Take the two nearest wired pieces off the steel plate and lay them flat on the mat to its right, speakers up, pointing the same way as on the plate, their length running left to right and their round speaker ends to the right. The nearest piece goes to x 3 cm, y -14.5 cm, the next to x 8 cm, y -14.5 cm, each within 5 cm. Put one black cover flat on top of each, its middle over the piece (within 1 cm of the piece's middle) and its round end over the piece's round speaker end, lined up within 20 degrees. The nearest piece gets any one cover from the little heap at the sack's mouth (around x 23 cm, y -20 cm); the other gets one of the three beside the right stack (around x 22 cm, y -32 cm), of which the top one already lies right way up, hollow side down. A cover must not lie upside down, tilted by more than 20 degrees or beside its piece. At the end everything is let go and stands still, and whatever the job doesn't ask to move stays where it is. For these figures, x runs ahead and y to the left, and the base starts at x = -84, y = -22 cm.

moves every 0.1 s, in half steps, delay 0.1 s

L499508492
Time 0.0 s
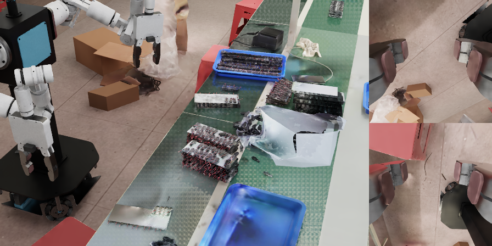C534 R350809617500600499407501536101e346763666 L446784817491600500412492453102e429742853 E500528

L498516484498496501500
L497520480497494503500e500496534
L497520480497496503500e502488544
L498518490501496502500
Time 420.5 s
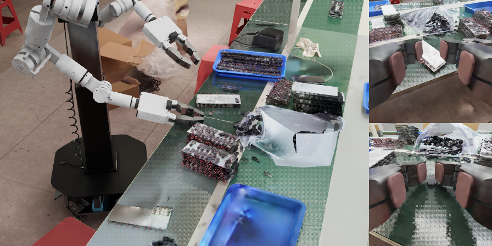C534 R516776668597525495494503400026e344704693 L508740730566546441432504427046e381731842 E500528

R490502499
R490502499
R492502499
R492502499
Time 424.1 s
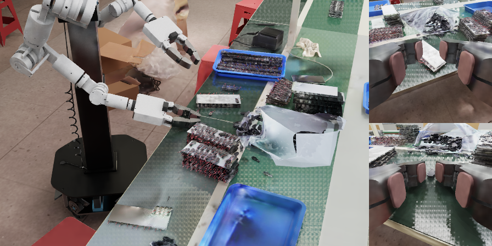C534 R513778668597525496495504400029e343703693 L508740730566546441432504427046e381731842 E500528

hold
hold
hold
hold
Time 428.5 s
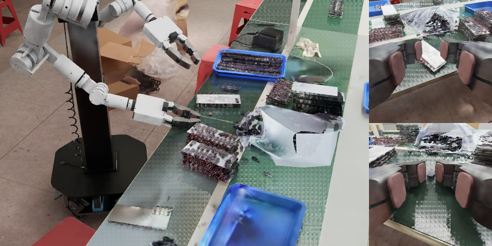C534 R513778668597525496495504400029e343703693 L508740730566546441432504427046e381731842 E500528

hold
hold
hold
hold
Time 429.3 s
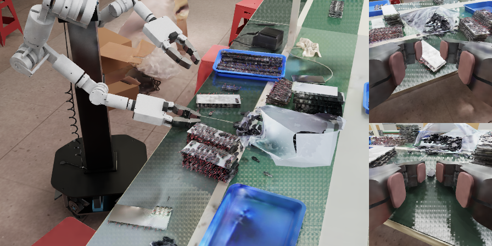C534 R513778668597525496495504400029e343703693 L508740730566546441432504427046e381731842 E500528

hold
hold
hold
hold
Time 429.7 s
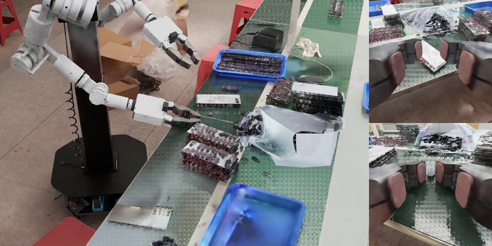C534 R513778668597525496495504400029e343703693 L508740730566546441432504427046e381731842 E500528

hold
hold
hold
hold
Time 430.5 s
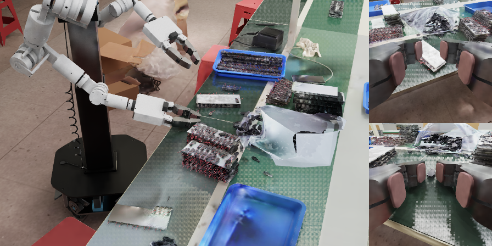C534 R513778668597525496495504400029e343703693 L508740730566546441432504427046e381731842 E500528

hold
hold
hold
hold
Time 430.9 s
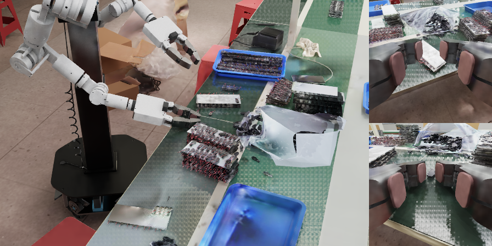C534 R513778668597525496495504400029e343703693 L508740730566546441432504427045e381731842 E500528

hold
hold
hold
hold
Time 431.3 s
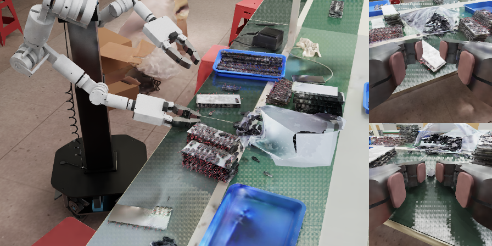C534 R513778668597525496495504400030e343703693 L508740730566546441432504427045e381731842 E500528

hold
hold
hold
hold
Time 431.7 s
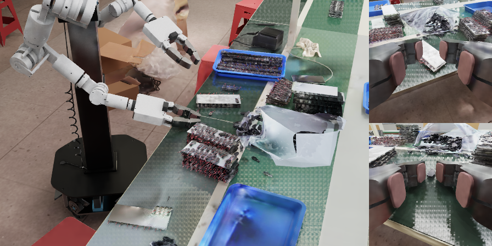C534 R513778668597525496495504400030e343703693 L508740730566546441432504427045e381731842 E500528

hold
hold
hold
hold
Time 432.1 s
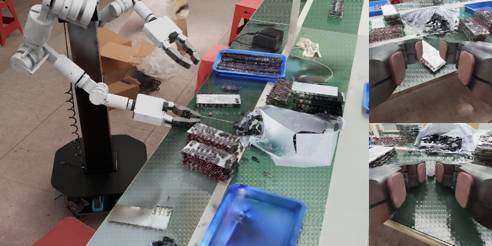C534 R513778668597525496495504400029e343703693 L508740730566546441432504427045e381731842 E500528

hold
hold
hold
hold
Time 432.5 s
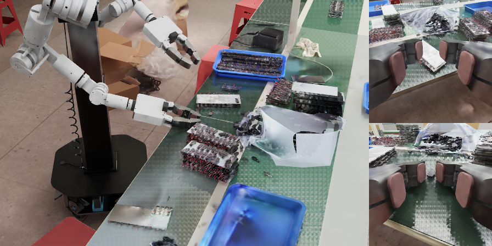C534 R513778668597525496495504400030e343703693 L508740730566546441432504427046e381731842 E500528

hold
hold
hold
hold
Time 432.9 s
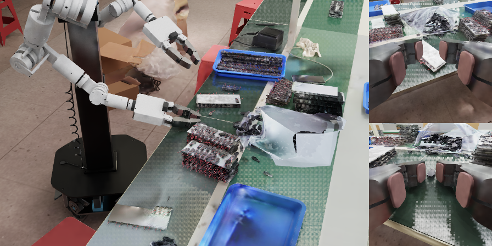C534 R513778668597525496495504400029e343703693 L508740730566546441432504427046e381731842 E500528

hold
hold
hold
hold
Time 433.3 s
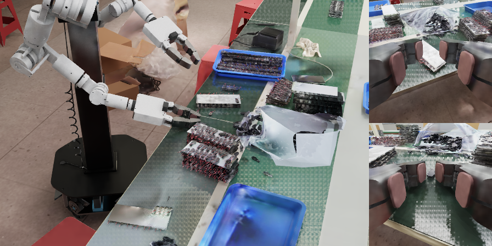C534 R513778668597525496495504400029e343703693 L508740730566546441432504427046e381731842 E500528

hold
hold
hold
hold
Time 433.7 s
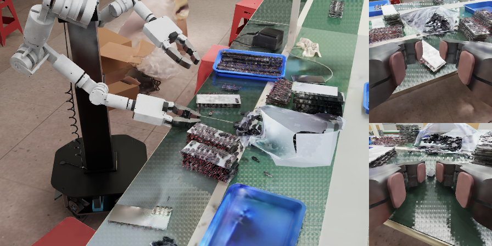C534 R513778668597525496495504400029e343703693 L508740730566546441432504427045e381731842 E500528

hold
R502500502500500500505
R501500504500500500506
R506500501
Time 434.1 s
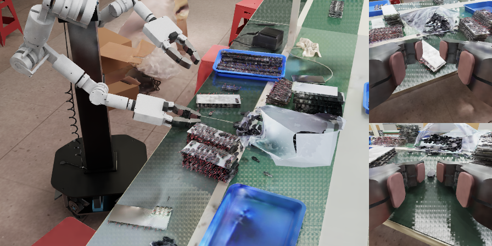C534 R513778669597525496495504400034e343703693 L508740730566546441432504427047e381731842 E500528

R508502499
R508502499
R506500499
R506500499
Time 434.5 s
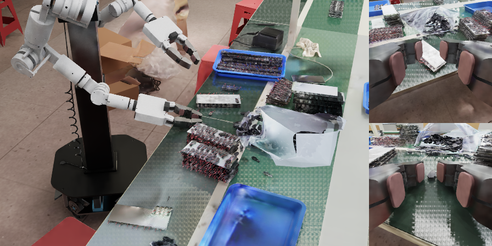C534 R514778669597525496495504400034e344704693 L508740730566546441432504427047e381731842 E500528

R506500499
R506500499
R506500499
R506500501
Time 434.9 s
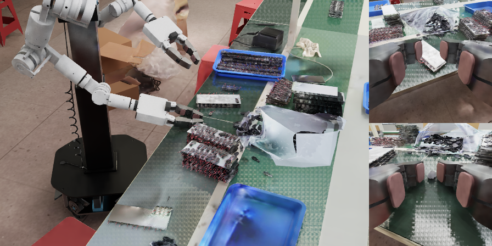C534 R515778669597525496495504400034e345704693 L508740730566546441432504427047e381731842 E500528

R506500501
R504500501
R504500499
R506500499
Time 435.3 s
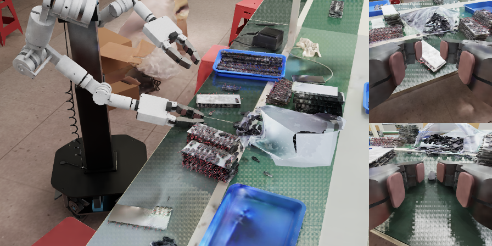C534 R516778669597525496495504400034e345705693 L508740730566546441432504427048e381731842 E500528

R506500501
R504500501
R504500499
R506500499
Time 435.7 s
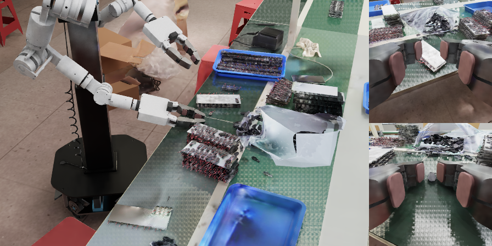C534 R517778669597525496495504400034e346705693 L508740730566546441432504427048e381731842 E500528

R506500501e509500509
R502500500e507498509
hold
hold
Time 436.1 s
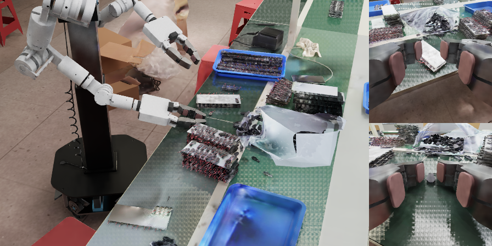C534 R518778668597525496495504400034e347705693 L508740730566546441432504427048e381731842 E500528

hold
hold
hold
hold
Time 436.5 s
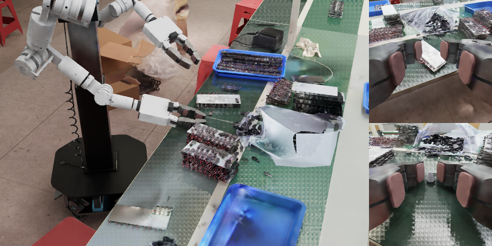C534 R518778668597525496495504400034e347705693 L508740730566546441432504427048e381731842 E500528

hold
hold
hold
hold
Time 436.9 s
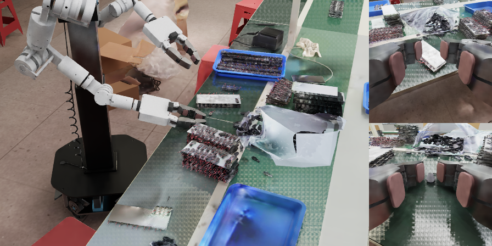C534 R518778668597525496495504400034e347705693 L508740730566546441432504427048e381731842 E500528

hold
hold
hold
hold
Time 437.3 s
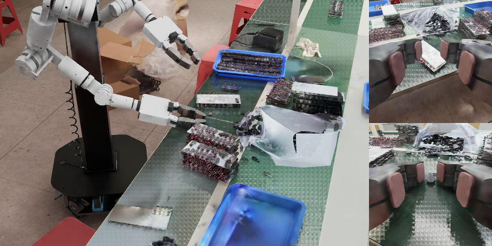C534 R518778668597525496495504400034e347705693 L508740730566546441432504427047e381731842 E500528

hold
hold
hold
hold
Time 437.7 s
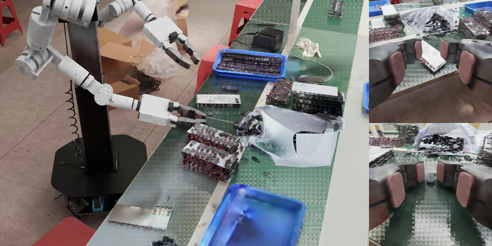C534 R518778668597525496495504400034e347705693 L508740730566546441432504427047e381731842 E500528

hold
hold
hold
hold
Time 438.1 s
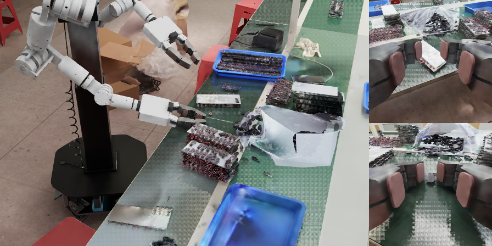C534 R518778668597525496495504400034e347705693 L508740730566546441432504427046e381731842 E500528

hold
hold
hold
hold
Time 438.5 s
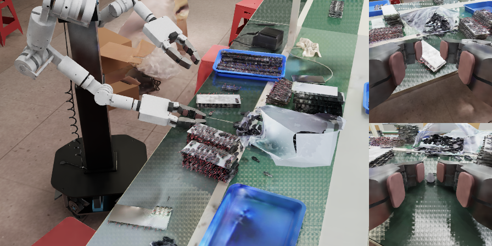C534 R518778668597525496495504400034e347705693 L508740730566546441432504427046e381731842 E500528

hold
hold
hold
hold
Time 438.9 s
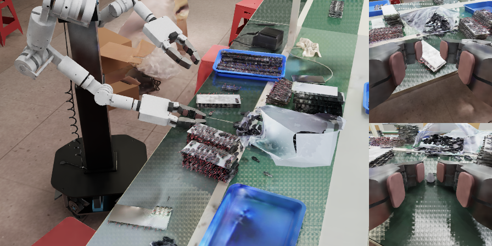C534 R518778668597525496495504400034e347705693 L508740730566546441432504427046e381731842 E500528

hold
hold
hold
hold
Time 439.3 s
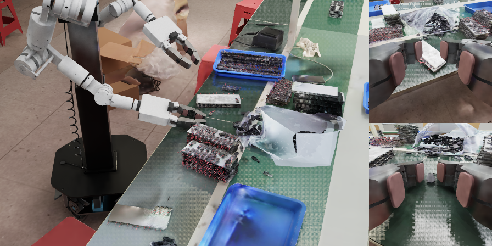C534 R518778668597525496495504400034e347705693 L508740730566546441432504427046e381731842 E500528

hold
hold
hold
hold
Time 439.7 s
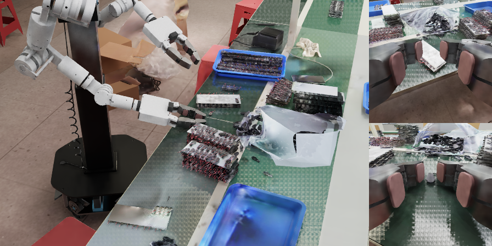C534 R518778668597525496495504400034e347705693 L508740730566546441432504427045e381731842 E500528

hold
hold
hold
hold
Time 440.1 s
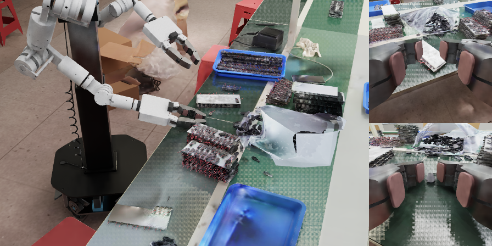C534 R518778668597525496495504400034e347705693 L508740730566546441432504427045e381731842 E500528

hold
hold
hold
hold
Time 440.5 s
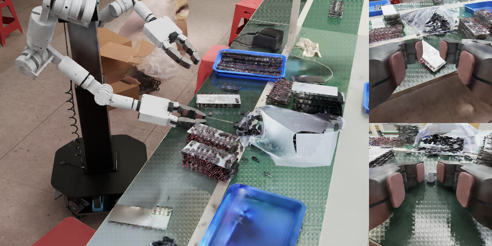C534 R518778668597525496495504400034e347705693 L508740730566546441432504427045e381731842 E500528

hold
hold
hold
hold
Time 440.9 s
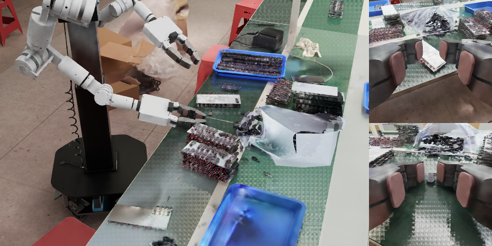C534 R518778668597525496495504400034e347705693 L508740730566546441432504427045e381731842 E500528

hold
hold
hold
hold
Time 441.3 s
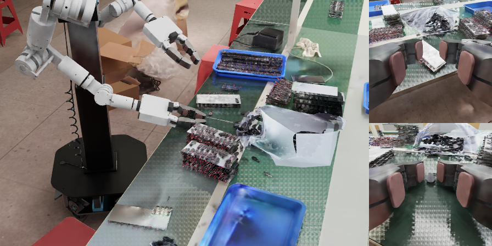C534 R518778668597525496495504400034e347705693 L508740730566546441432504427045e381731842 E500528

hold
hold
hold
hold
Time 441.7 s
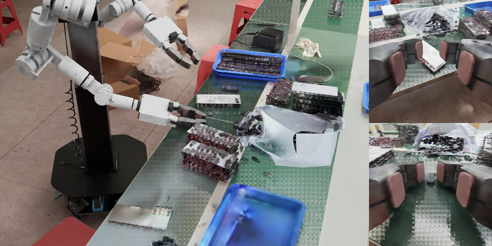C534 R518778668597525496495504400034e347705693 L508740730566546441432504427046e381731842 E500528

hold
hold
hold
hold
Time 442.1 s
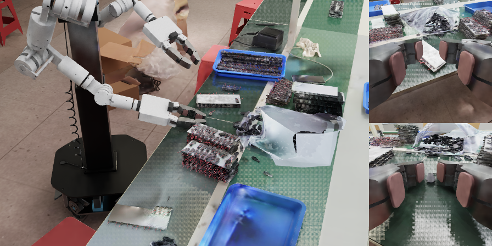C534 R518778668597525496495504400034e347705693 L508740730566546441432504427046e381731842 E500528

hold
hold
hold
hold
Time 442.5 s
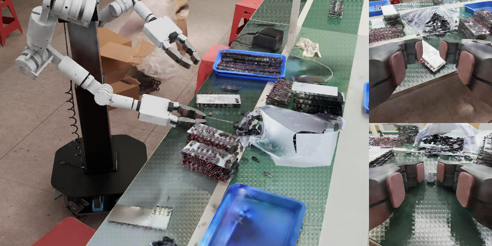C534 R518778668597525496495504400034e347705693 L508740730566546441432504427046e381731842 E500528

hold
hold
hold
hold
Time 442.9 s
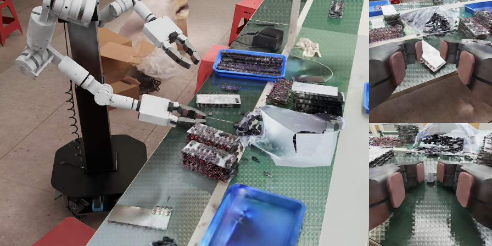C534 R518778668597525496495504400034e347705693 L508740730566546441432504427047e381731842 E500528

hold
hold
hold
hold
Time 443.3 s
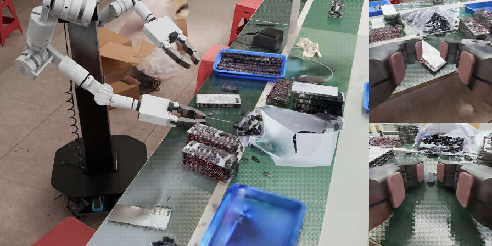C534 R518778668597525496495504400034e347705693 L508740730566546441432504427047e381731842 E500528

hold
hold
hold
hold
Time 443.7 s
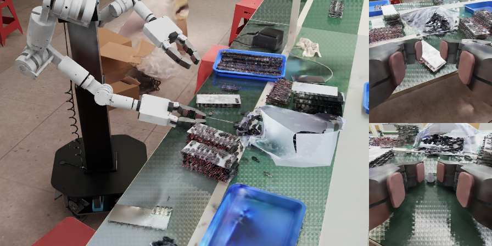C534 R518778668597525496495504400034e347705693 L508740730566546441432504427047e381731842 E500528

hold
hold
hold
hold
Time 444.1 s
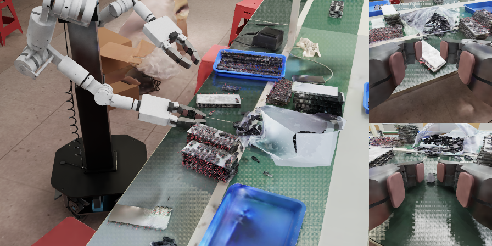C534 R518778668597525496495504400034e347705693 L508740730566546441432504427047e381731842 E500528

hold
hold
hold
hold
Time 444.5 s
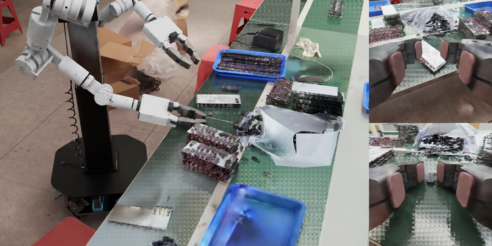C534 R518778668597525496495504400034e347705693 L508740730566546441432504427048e381731842 E500528

hold
hold
hold
hold
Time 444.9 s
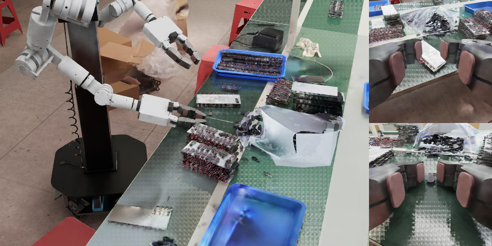C534 R518778668597525496495504400034e347705693 L508740730566546441432504427048e381731842 E500528

hold
hold
hold
hold
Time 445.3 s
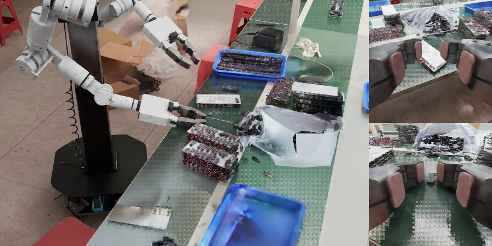C534 R518778668597525496495504400034e347705693 L508740730566546441432504427048e381731842 E500528

hold
hold
hold
hold
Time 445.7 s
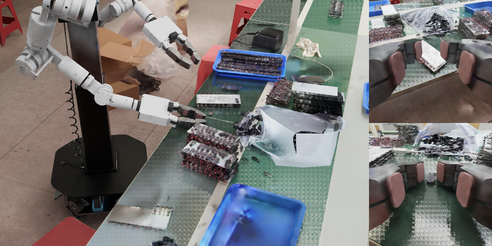C534 R518778668597525496495504400034e347705693 L508740730566546441432504427047e381731842 E500528

hold
hold
hold
hold
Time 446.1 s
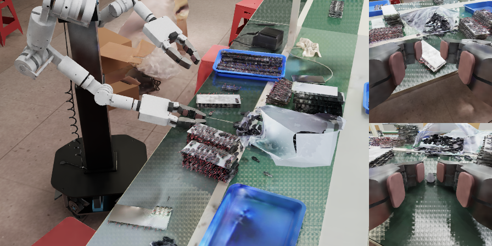C534 R518778668597525496495504400034e347705693 L508740730566546441432504427047e381731842 E500528

hold
hold
hold
hold
